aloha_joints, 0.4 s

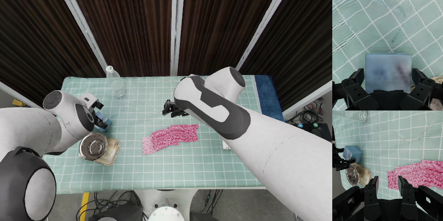R joints -8 11 30 -126 43 136 -62, 500 42 196, -7 57 -82, 10 -81 -57, 36. L joints 10 15 5 -142 -28 162 24, 477 389 52, 15 -9 -99, -46 -89 1, 85. Camera 212 16 896, 39 6 -92, 12 -99 -1
[0.176, 0.263, 0.089, -2.479, -0.483, 2.830, 0.414, 1.00, -0.148, 0.189, 0.524, -2.202, 0.750, 2.373, -1.086, 0.42]

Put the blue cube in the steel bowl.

[0.181, 0.274, 0.084, -2.472, -0.489, 2.832, 0.429, 0.59, -0.148, 0.189, 0.524, -2.202, 0.750, 2.373, -1.086, 0.42]
